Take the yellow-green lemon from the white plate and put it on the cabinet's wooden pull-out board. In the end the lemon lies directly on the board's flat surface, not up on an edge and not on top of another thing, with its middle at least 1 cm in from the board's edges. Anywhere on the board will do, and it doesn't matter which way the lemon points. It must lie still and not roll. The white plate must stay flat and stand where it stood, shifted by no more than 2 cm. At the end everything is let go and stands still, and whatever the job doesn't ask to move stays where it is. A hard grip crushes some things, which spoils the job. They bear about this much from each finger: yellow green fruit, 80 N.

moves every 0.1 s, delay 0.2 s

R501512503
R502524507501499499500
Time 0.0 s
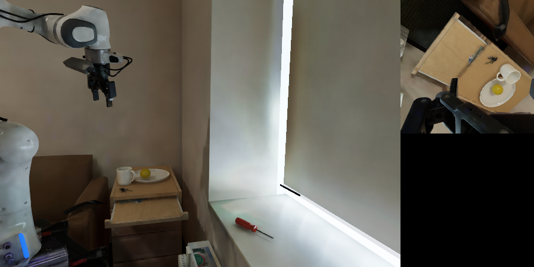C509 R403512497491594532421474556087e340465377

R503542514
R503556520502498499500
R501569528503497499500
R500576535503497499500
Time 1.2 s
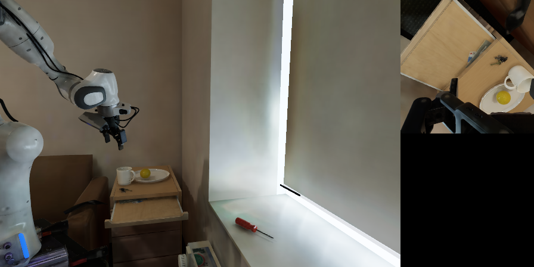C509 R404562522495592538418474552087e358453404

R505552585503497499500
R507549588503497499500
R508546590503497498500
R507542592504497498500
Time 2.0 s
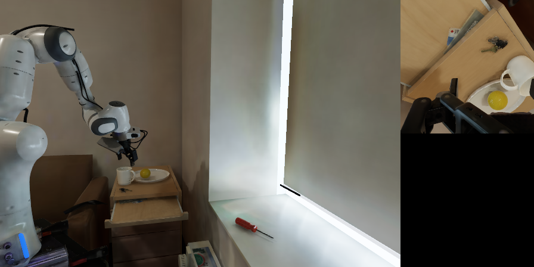C509 R405591566496591542415475546087e373464457

R510527598505499498500
R511526598504499498500
R512523590503499498500
R513520583502499498500
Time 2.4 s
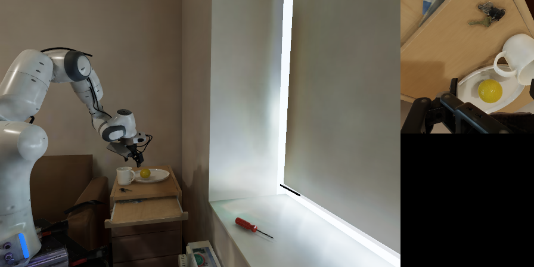C509 R406599591496589546414474543087e375479475

R513515570
R512511560502499498500
R510506546
R508504535
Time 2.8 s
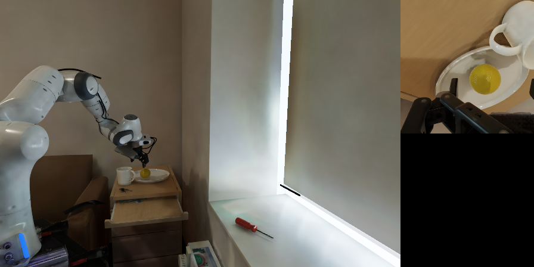C509 R408606613497588548413474542087e376495487

R506501522
R504499514
R503498509
R502497506
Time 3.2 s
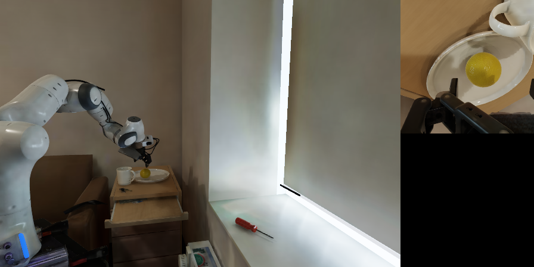C509 R410608621497587550412474541087e377504491

R502497504
R501498504
R501500503
hold
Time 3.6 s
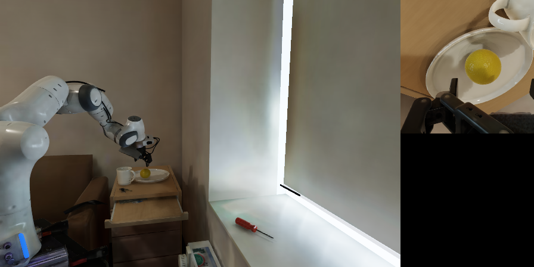C509 R411607623497587549412474541087e377505491

hold
hold
hold
hold
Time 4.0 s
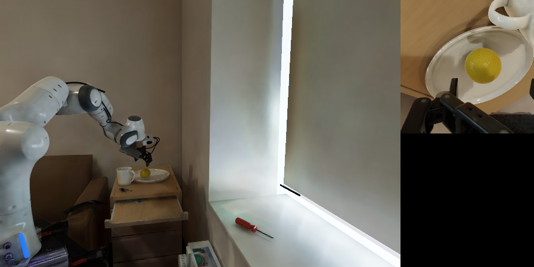C509 R411607623498587549412475541087e376506492

R500498499
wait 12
R501509505504499499500
R502520511509497498500
R502533519514496497500
R503545524517495497500
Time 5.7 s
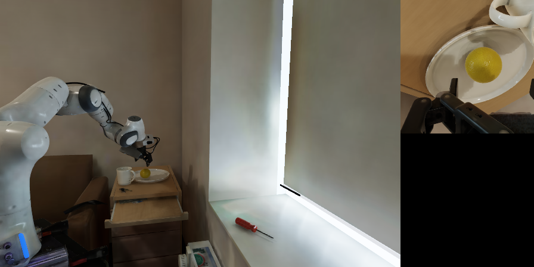C509 R411607624498587550412475541087e377507492

R505543523515496497500
R507541527512497499500
R508534529510499499500
R506527530509499500500
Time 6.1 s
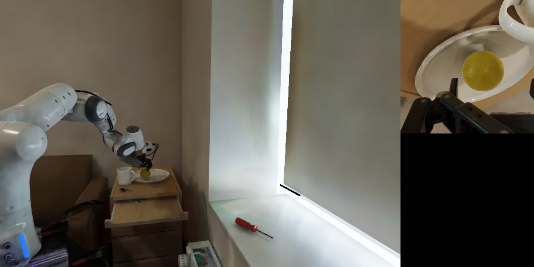C509 R410617628499580560409474533087e381516493

R505523528508499500500
R504520524507499500500
R503518520505499499500
R501516518504499499500
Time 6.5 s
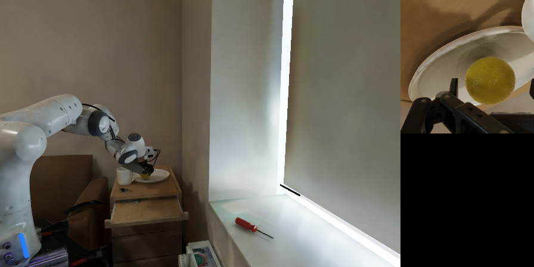C509 R411624633499577564409472532087e382528495

R501515516503499499500
R501514514
R501512510
R501512510
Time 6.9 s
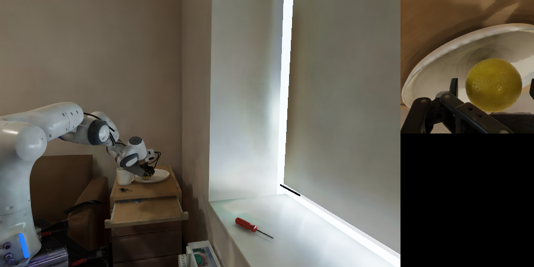C509 R412627637498575566409472530087e382537495

R501513509
R501511508
R501510506501500500460
R501509504501500500460
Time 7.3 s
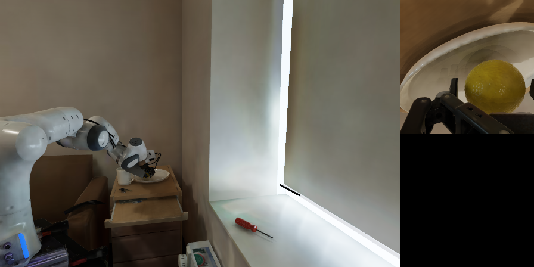C509 R412629639498575566409472530087e381543495

R501507503501500500460
R501506502501500500460
R500507502501500500460
R500507501501500500460
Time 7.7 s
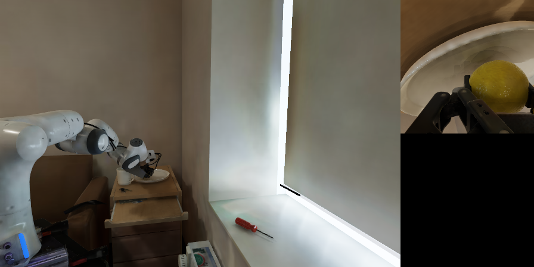C509 R412629640498575566409472530058e380547495

R500506501501500499460
R500505500
R500505499
R500505499
